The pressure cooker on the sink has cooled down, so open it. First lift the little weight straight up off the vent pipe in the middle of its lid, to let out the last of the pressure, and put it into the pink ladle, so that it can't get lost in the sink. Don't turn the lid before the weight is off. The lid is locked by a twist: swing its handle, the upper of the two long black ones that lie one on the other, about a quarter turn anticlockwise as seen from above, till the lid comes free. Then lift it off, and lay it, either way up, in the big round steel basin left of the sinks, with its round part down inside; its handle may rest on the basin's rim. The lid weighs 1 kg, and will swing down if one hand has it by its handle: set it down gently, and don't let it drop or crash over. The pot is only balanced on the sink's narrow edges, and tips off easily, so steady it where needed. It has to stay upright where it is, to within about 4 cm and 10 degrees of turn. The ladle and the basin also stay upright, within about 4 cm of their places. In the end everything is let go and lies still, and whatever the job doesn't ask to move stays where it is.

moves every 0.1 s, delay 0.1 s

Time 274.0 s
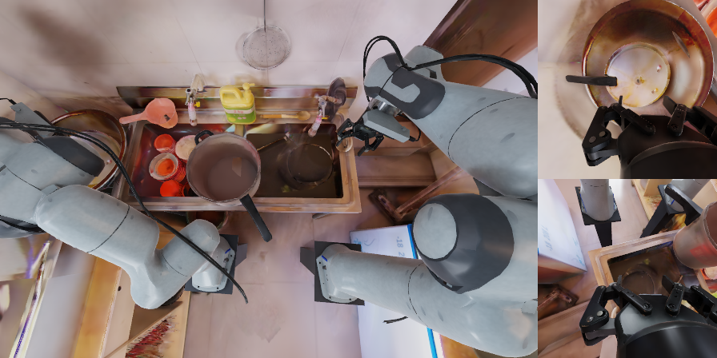C573 R571675324466585460409481536087e575566245 L269691339475594522571533438087e385595273

hold
hold
hold
hold
hold
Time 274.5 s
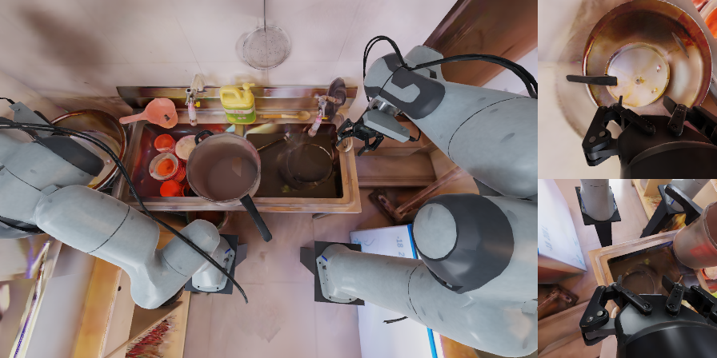C573 R571675324466585460409481536087e575566245 L269691339475594522572533439087e385595272

hold
hold
hold
hold
hold
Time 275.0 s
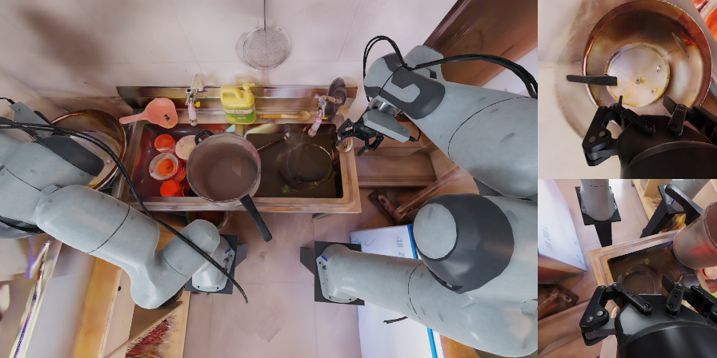C573 R571675324466585460409481536087e575566245 L269691339475594522572533439087e385595272

hold
hold
hold
hold
hold
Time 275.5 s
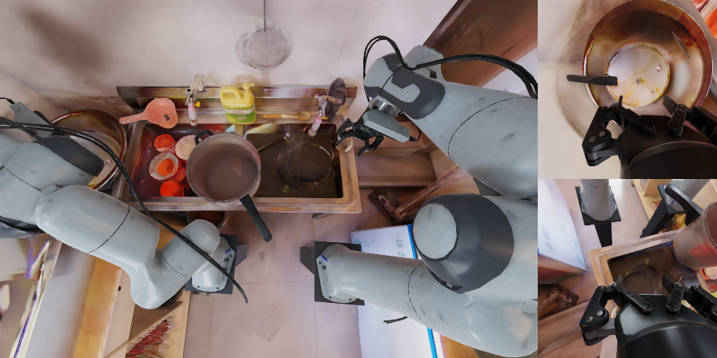C573 R571675324466585460409481536087e575566245 L269691339475594522572534439087e385595272

done
